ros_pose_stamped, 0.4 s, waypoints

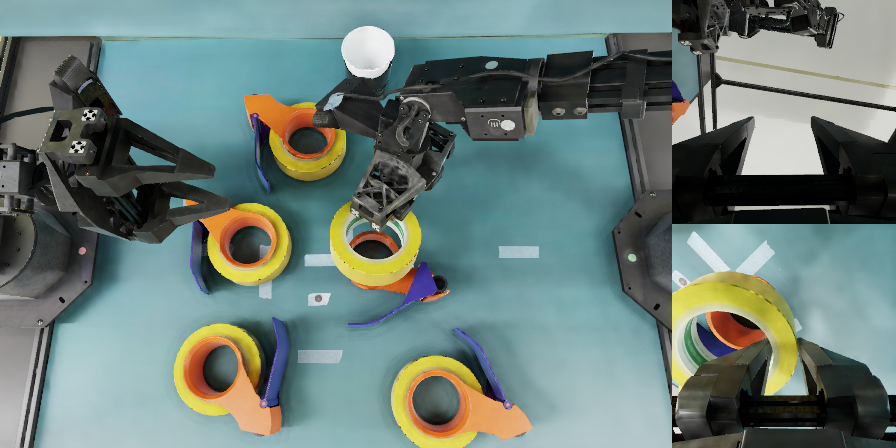R 55 -62 89, -24 4 -97, 75 -63 -21, 20. L 6 127 304, -1 -100 -1, 19 -1 98, 50. Camera -135 -4 679, 28 4 -96, 1 -100 -4
right_pose: {position: {x: 0.0548, y: -0.0623, z: 0.0892}, orientation: {x: -0.896, y: -0.426, z: 0.102, w: 0.071}}
right_gripper: {position: 0.0200}
left_pose: {position: {x: 0.0058, y: 0.1266, z: 0.3041}, orientation: {x: 0.707, y: 0.063, z: -0.069, w: 0.702}}
left_gripper: {position: 0.0495}

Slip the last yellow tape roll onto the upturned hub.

right_pose: {position: {x: 0.0492, y: -0.0633, z: 0.0726}, orientation: {x: -0.899, y: -0.420, z: 0.092, w: 0.081}}
right_gripper: {position: 0.0000}
left_pose: {position: {x: 0.0057, y: 0.1267, z: 0.3044}, orientation: {x: 0.706, y: 0.063, z: -0.069, w: 0.702}}
left_gripper: {position: 0.0498}
